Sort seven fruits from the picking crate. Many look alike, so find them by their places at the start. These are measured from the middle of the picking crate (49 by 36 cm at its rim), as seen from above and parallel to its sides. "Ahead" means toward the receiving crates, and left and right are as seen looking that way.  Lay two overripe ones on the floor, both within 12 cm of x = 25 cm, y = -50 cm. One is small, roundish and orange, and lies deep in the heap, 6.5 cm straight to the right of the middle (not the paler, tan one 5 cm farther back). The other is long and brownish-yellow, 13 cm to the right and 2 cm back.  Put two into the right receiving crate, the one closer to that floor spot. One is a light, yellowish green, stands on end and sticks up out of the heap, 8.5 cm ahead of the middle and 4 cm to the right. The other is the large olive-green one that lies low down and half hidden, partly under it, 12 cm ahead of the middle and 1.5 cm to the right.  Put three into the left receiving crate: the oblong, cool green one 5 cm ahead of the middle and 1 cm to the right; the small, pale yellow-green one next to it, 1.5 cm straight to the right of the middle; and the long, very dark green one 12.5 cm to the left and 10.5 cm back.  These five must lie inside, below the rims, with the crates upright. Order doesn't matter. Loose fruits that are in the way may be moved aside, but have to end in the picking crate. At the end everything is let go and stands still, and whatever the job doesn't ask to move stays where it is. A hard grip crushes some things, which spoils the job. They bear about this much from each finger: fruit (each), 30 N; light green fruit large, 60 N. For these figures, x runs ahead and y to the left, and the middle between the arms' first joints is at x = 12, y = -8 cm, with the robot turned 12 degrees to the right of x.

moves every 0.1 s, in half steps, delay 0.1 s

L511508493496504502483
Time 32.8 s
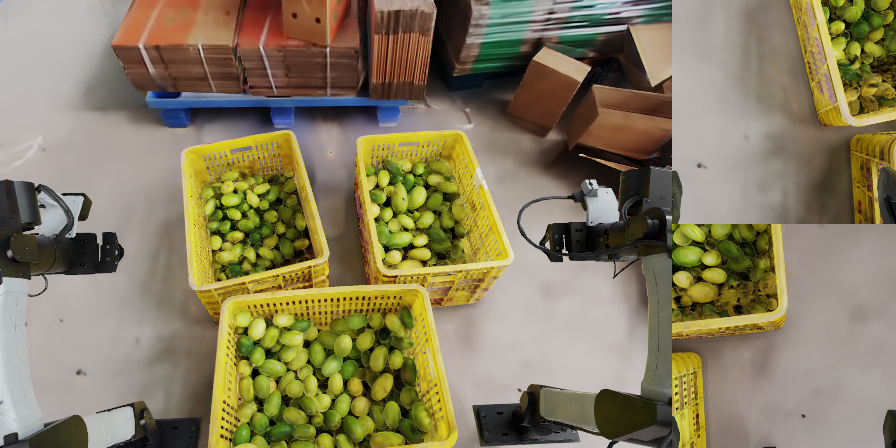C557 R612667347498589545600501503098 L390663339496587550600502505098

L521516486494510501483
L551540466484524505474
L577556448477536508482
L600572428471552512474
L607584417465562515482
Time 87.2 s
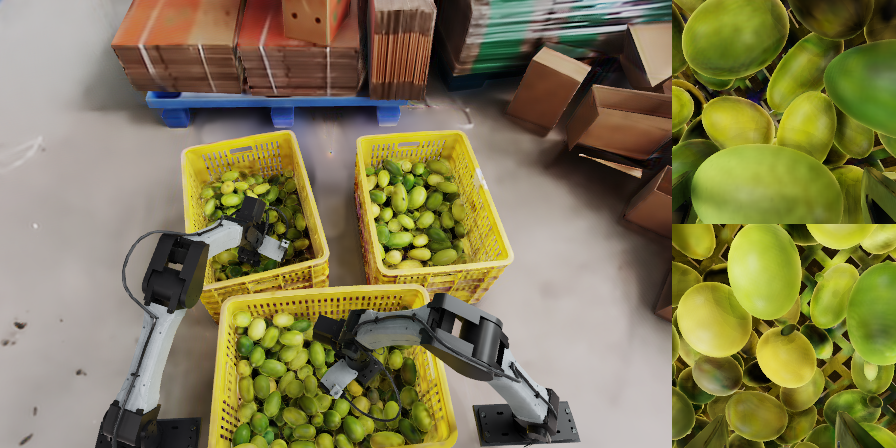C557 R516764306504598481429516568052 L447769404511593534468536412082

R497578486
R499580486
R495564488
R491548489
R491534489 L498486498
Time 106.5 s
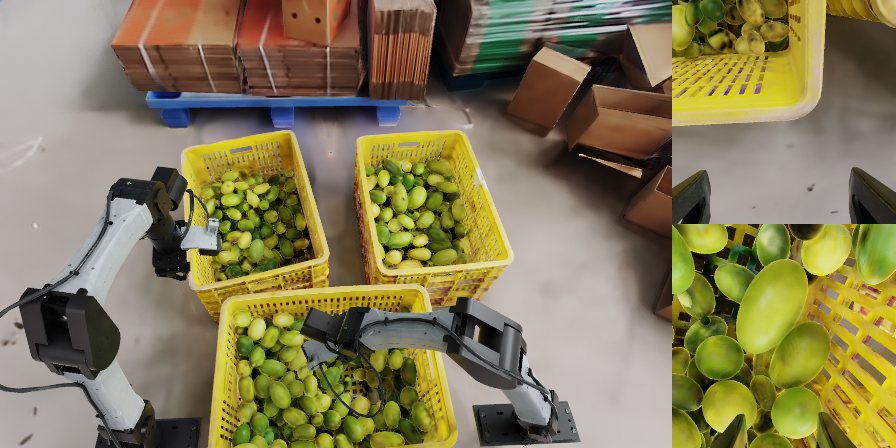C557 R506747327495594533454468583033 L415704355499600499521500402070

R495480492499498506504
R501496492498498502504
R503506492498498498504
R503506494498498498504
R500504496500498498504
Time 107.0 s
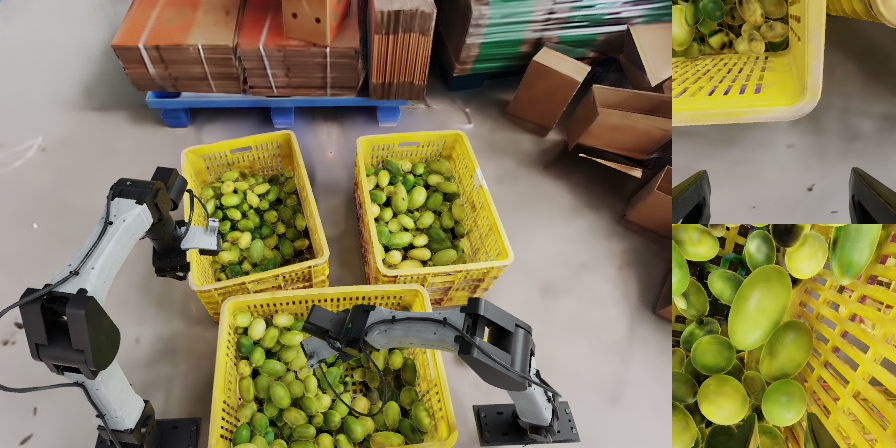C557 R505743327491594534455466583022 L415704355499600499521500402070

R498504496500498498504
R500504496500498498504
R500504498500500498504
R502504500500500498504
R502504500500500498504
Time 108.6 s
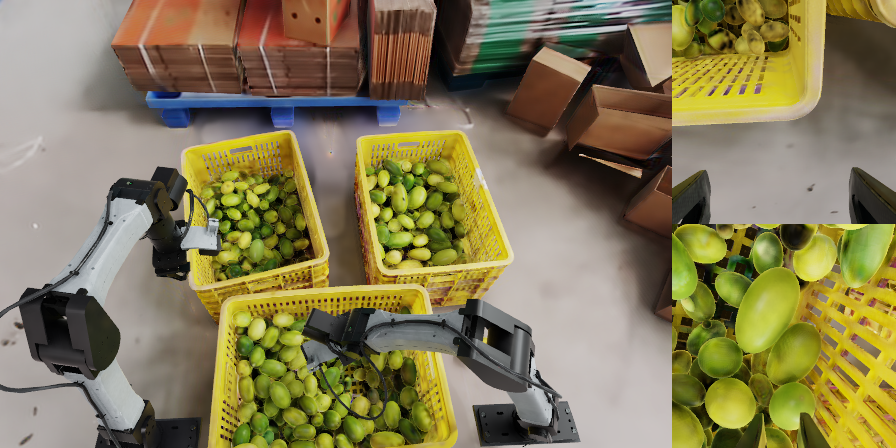C557 R505745325491593535457465583026 L415704355499600499521500402070

R471584491531540535528
R466588497534546545519
R459564511532546551510
R456538520529542555500
R459510529524534548500
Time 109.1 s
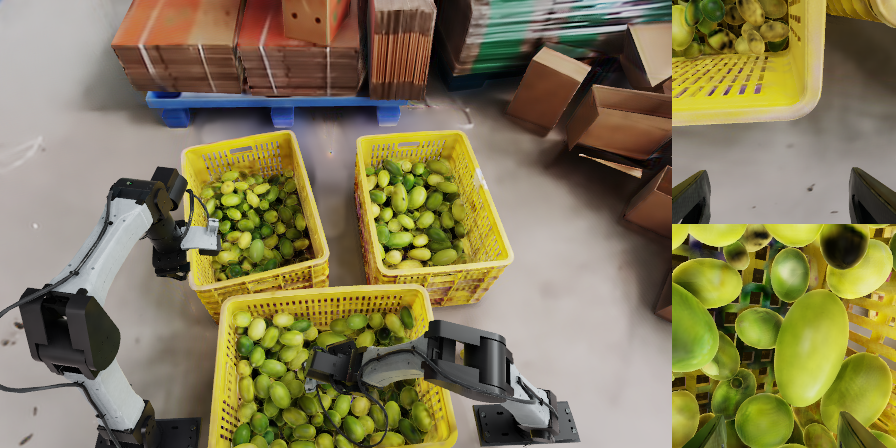C557 R504763319486586548477450583054 L415704355499600499521500402070

R465496529519528540500
R474490524514520527500
R482492519511514517500
R491496513509510509500
R495500510508506505500
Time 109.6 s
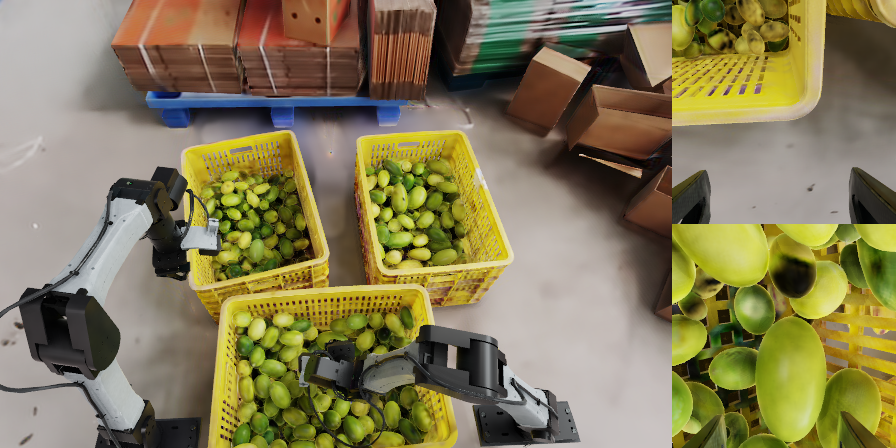C557 R500763322478579557496441581054 L415704355499600499521500402070

R497500510506506504500
R495500510506506504500
R497500508504504504500
R497500506
R498496504
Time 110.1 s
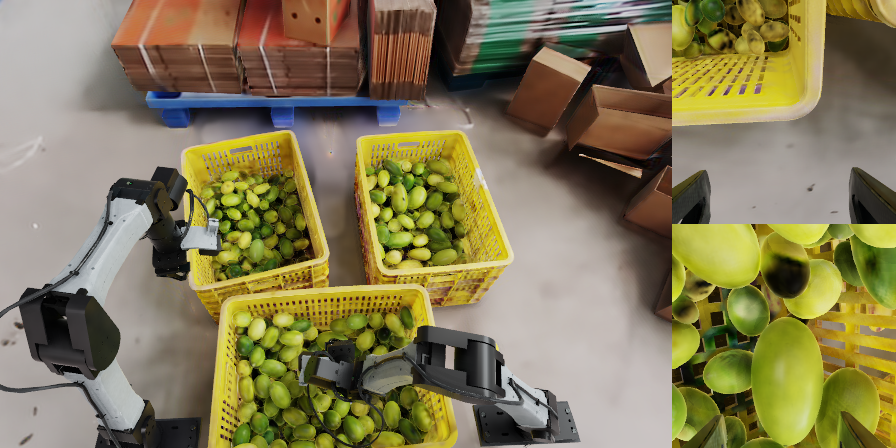C557 R500764323478578559498440580054 L415704355499600499521500402070

R498498504
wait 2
R499508510
R496514518498502502500
R489532529
R482544541498502504500
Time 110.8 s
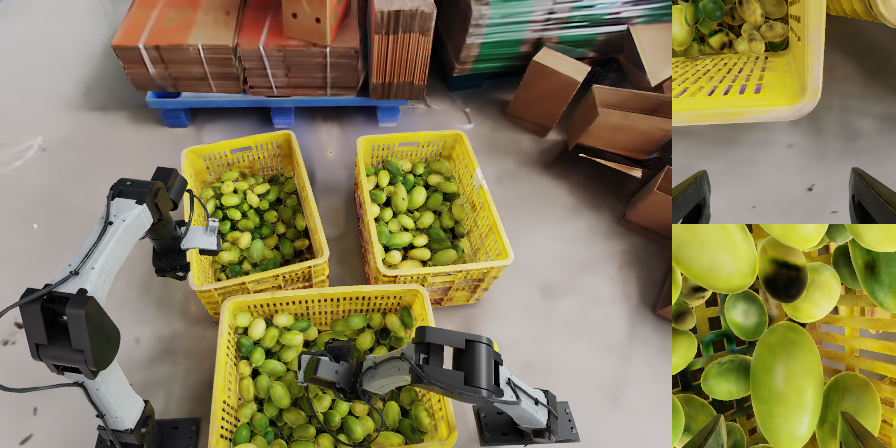C557 R499765323478577559500439579054 L415704355499600499521500402070

R476542542497500506500
R477536536497496506500
R476520524497494506500
R477514516496494504500
R483512511496494502500
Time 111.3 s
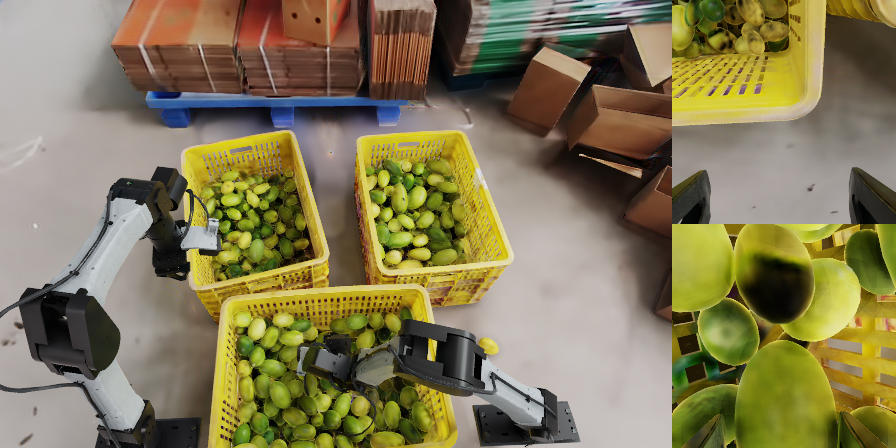C557 R498772330478576561503438579054 L415704355499600499521500402070

R489510507494494501500
R496508504494496499493
R498508502496496498493
R498506502496496498493
R498508500496496498500
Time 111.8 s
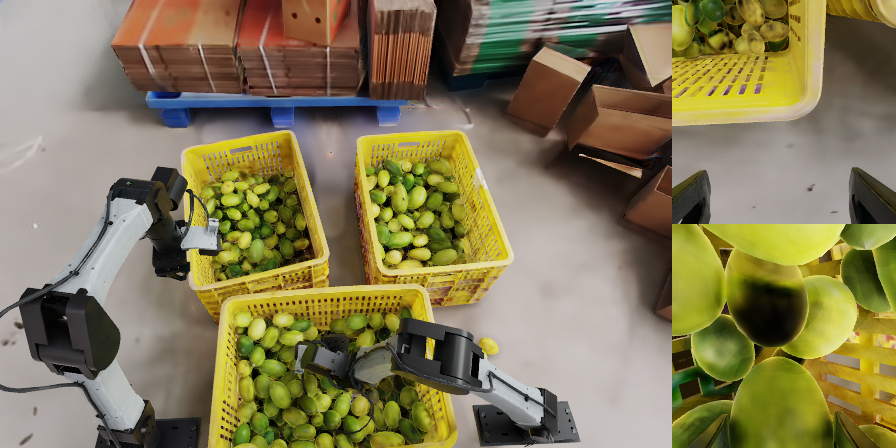C557 R496773331476576560503439579049 L415704355499600499521500402070

R498508500496496498493
R498506500496498500493
R496502496496498500493
R497498492
R493492485
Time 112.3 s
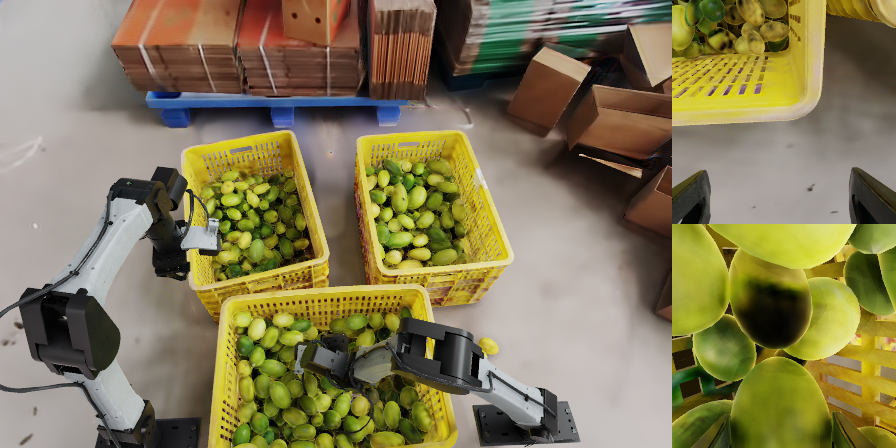C557 R496773331477577560501439579047 L415704355499600499521500402070

R490488479
R486478471
R483468462
R477456446496500504490
R472444433492500505490
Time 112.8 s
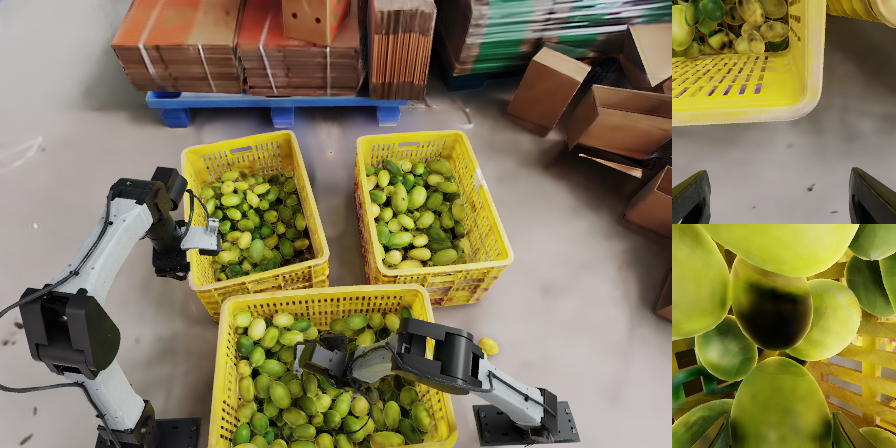C557 R496772330479577560501439579047 L415704355499600499521500402070

R476434434473506510490
R479426438455512514490
R498404456438526519490
R510380475434538520490
R529360492432548522490
